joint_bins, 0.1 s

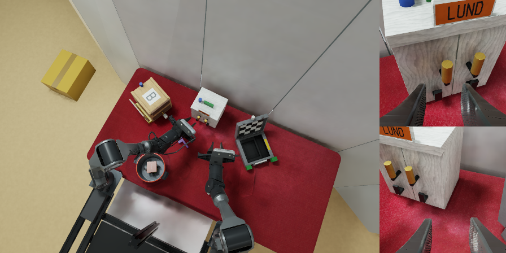R joints 40 92 -33 39 -32 -28, 357 -114 162, 85 27 -46, 31 -95 1, 31. L joints -38 110 -50 -31 -33 19, 416 45 137, 84 -32 -44, -35 -93 -1, 30. Camera 99 -110 1290, 24 13 -96, 42 -91 -1

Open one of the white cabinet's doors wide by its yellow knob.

128 128 128 129 128 128 76 129 132 124 129 128 128 75
